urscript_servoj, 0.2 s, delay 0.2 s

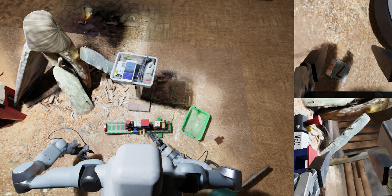R joints -64 33 -43 103 -50 -10 46, 289 -46 287, 71 71 0, 12 -12 98, 57. L joints 98 -10 -10 -81 -35 -9 60, 119 399 143, -16 -62 -77, -84 -33 44, 65. Camera 25 -30 1568, 40 1 -92, 3 -100 0
servoj([-1.1106, 0.5715, -0.7551, 1.7949, -0.8758, -0.1818, 0.8074]) # right
rq_move(112) # right
servoj([1.7021, -0.1829, -0.1739, -1.4163, -0.6183, -0.1657, 1.0390]) # left
rq_move(90) # left

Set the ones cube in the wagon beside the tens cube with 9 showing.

rq_move(110) # right
servoj([1.8246, -0.0857, -0.1704, -1.5424, -0.7742, 0.0695, 0.8028]) # left
rq_move(88) # left
